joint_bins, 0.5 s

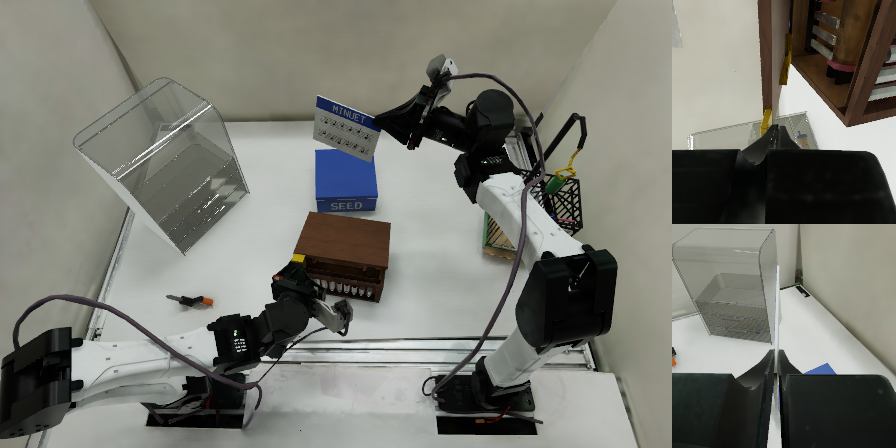R joints 10 99 81 27 -56 12, 443 -74 371, 39 92 9, 92 -39 -7, 3. L joints -71 64 26 10 -45 63, 228 89 177, 88 -35 -32, -33 1 -94, 0. Camera -80 2 882, 50 1 -87, 1 -100 -1

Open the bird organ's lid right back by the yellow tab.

128 128 128 128 128 128 0 168 144 177 110 166 81 0
